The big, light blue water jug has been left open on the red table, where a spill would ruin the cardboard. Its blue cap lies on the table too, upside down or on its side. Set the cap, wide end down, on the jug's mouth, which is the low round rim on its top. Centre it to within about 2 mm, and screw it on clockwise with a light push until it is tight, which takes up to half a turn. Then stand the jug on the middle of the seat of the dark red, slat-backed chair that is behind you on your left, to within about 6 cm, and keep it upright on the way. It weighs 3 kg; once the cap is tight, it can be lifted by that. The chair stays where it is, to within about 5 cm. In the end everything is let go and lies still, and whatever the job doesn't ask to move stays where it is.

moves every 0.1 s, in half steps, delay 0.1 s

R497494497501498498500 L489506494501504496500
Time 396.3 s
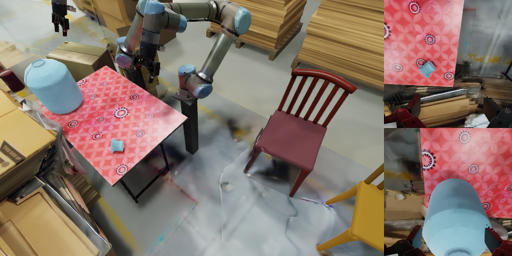C552 R291663561471589464578500437087 L435662444471587461579499438087

R495490493 L479510488502508491500
R489476485505494494500 L449526474505518481500
R485468480506492492500 L430538463506524474500
R477454468512488489500 L401562450509534464500
R473450460515486489500 L390576445512538461500
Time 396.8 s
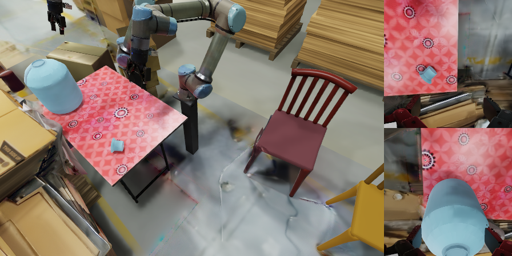C552 R289659558476591466580499440087 L426667439478592467570492430087

R466446441519482487500 L385594444514542457500
R462446433520480485500 L388602447515542460500
R462454417523478485500 L396614453516540464500
R463462413524478486500 L399618456518540466500
R468476404525478489500 L408628463520538467500
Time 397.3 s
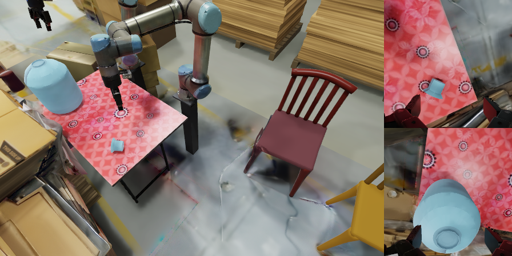C552 R282647544490597478588498453087 L401689427499598482541484410087

R474482403525478489500 L413630467520538467500
R483494408522480492500 L424638473520536470500
R488500415519482492500 L427640476521536471500
R495506431514486496500 L442630483519532477500
R497506441513488497500 L453614487517528480500
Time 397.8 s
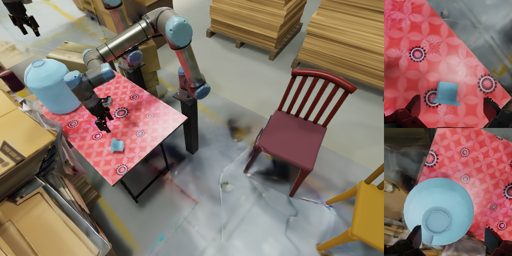C552 R277645522500600495595498468087 L381723420522597496507494400087

R501506462508492499500 L471580494511518486500
R500504472506496499500 L480556496508512491500
R500502487 L491524498504504495500
R499500494 L496510499
hold
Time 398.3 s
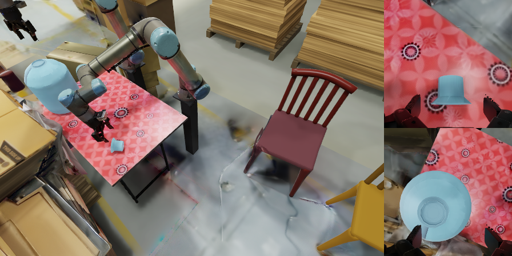C552 R277646516500600499596499471087 L377734419528596499498500400087

hold
hold
L501512498
L503524500
L510550498
L515568497501500498500
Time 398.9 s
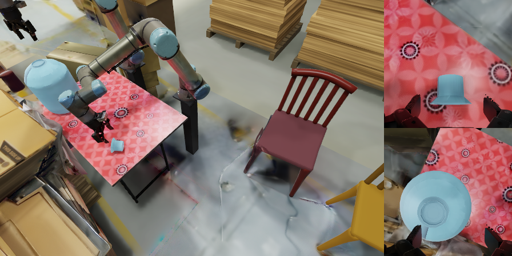C552 R277646516500600499596499471087 L378738419528596499498500400087

L521582497
L523586498500498497500
L523576501
L521564499
L516542500
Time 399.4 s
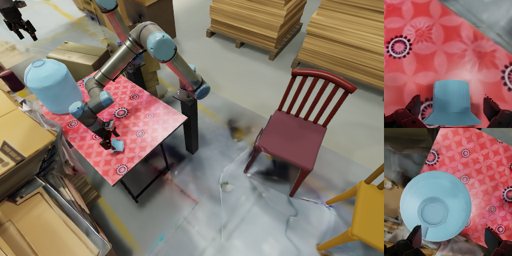C552 R277646516500600499596499471087 L382754419529596499499500400087

L513530500
L507514501500500500460
L506506499500500500460
L501502498500500500460
L501502498501500498460
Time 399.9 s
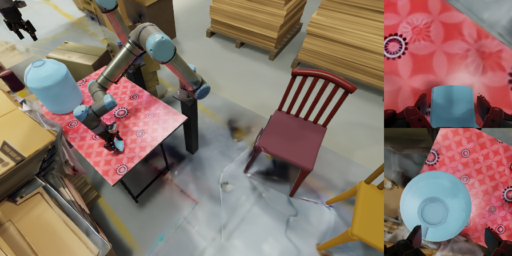C552 R277646516500600499596499471087 L383759419529596499499500400067

L500502500501500498460
L502500501500500500460
L502502501500500500460
hold
hold
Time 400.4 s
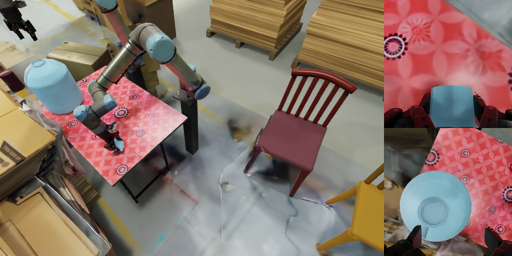C552 R277646516500600499596499471087 L383759419529596500499500400062

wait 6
L502492501
L502482501
L492458506499510507490
L478440511499520514490
L457420530496540530490
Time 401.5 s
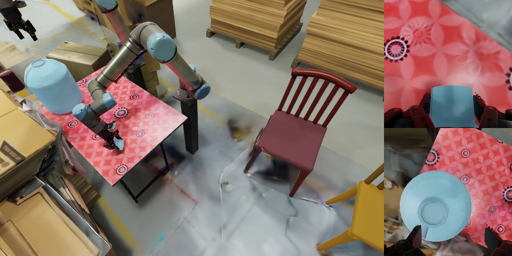C552 R277646516500600499596499471087 L383755419528596499496500400062

L443412541494554539490
L426402561486572548490
L417402569481582552490
L408400580474586554490
L405398580472586552490
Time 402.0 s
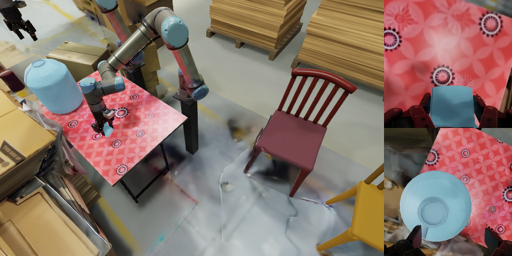C552 R277646516500600499596499471087 L368735431490598485451482415062

L403396583465582549490
L403396586461580548490
L401398589455576548490
L402400590453574547490
L402402590448568548490
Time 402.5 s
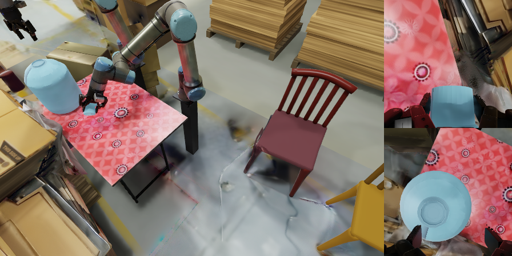C552 R277646516500600499596499471087 L345712450442579480427439469062

L402402590445564548490
L400406593442560548490
L398410595439556548490
L398412595435550550490
L397410596434546552490
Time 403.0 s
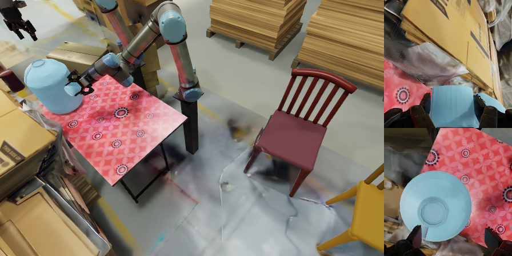C552 R277646516500600499596499471087 L323690471410542489456417534062

L396414598433540553490
L396416598431536555490
L394422600430528559490
L394422600431524562490
L395428602434518565490
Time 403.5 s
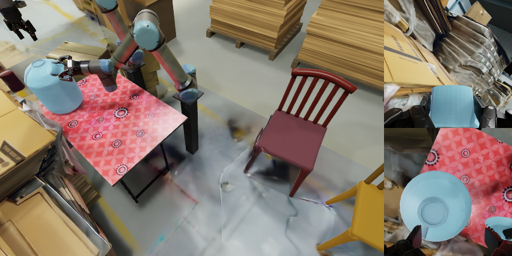C552 R277646516500600499596499471087 L299671493400498506506441580062

L396432601434512565490
L411446592443506559490
L425458581451502553490
L451474556468500539490
L467482540477498528490
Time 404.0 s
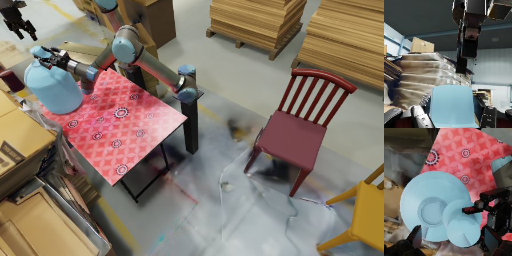C552 R277646516500600499596499471087 L278658513411459523528491595062

L486492517490500512490
L495496509496500505490
hold
hold
hold
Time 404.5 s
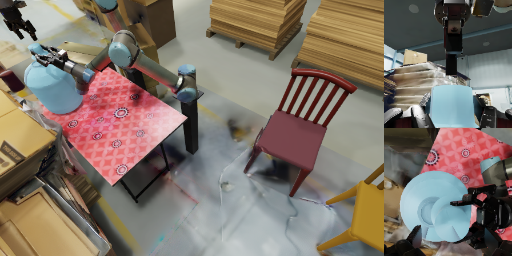C552 R277646516500600499596499471087 L275656517415454525528500596062

hold
R498510499
R498518499
R498538499
R501548498501500498500
R503558500
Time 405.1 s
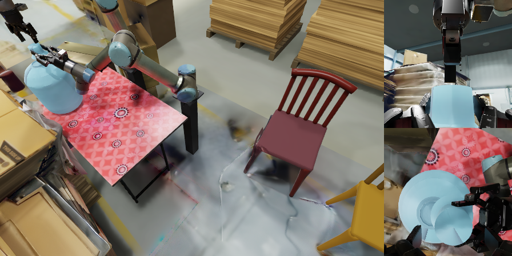C552 R276650516501600499596499471087 L276656517415454525528500596062

R503556500
R504542501
R503528500
R502510501499498502460
R502502501499498502460
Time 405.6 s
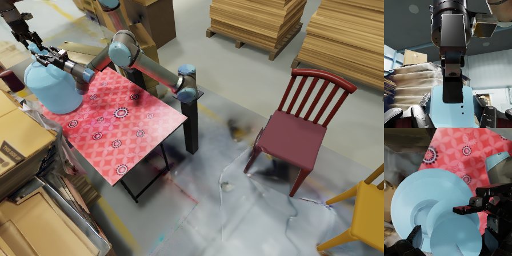C552 R276661516502600500596499471087 L276656517415454525528500596062

R502498501499500502460
R500498500500500500460
R500498500500500500460
R500498500500500500460
R500500500500500500460
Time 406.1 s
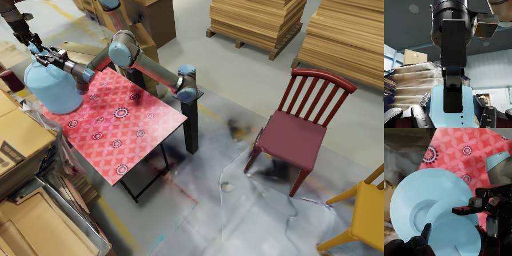C552 R277661516501600500596498472062 L275656517415454525528500596062

hold
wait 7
L500500500500500500525
R500498500 L500500500500500500525
L512500495500500500525
L526500490500500500521
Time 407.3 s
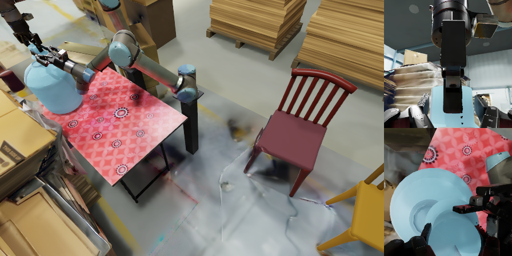C552 R277660516501600500596499472062 L276656517415454525528500596078

R493502499500490500490 L554500482500500500508
R486504501500480503490 L570500478
R470514501500452503490 L566500479
R459522502500432503490 L550500484
R452532505500418500490 L524500493
